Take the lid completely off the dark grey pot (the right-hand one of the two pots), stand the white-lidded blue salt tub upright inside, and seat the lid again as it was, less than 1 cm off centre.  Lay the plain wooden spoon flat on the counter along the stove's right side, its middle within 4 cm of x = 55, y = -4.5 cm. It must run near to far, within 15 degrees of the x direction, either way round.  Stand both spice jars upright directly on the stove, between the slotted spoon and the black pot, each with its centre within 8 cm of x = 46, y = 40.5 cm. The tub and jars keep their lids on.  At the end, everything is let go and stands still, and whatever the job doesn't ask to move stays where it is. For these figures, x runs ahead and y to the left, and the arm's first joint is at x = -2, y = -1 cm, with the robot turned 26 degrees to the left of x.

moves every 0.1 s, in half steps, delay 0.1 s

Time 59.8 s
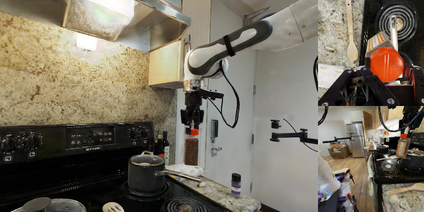C500 R532532423501600500427500432056e616454339

R364484380
R363508382
R360528385
R359546390
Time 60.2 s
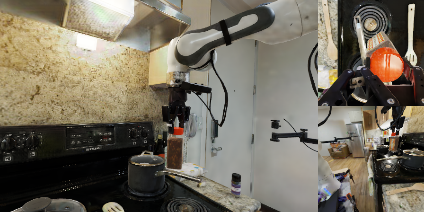C500 R512531403501600500427501432056e611454337

R357556395
R354568398
R353576401498502507490
R356586404498502507490
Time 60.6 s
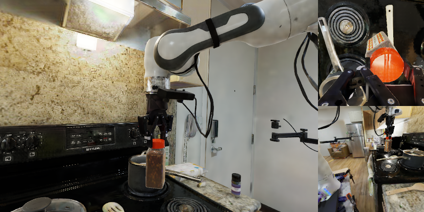C500 R494540385503600501427503432056e601458336

R359594407498502507490
R375598422496502508490
R391600436497502510490
R422590461497502510490
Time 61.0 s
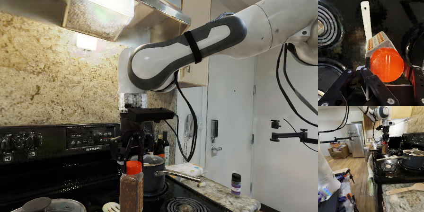C500 R478556371504600501427504431056e588464336

R443578478497504510490
R462554490496504508490
R470534494497502510490
R475512494497502510490
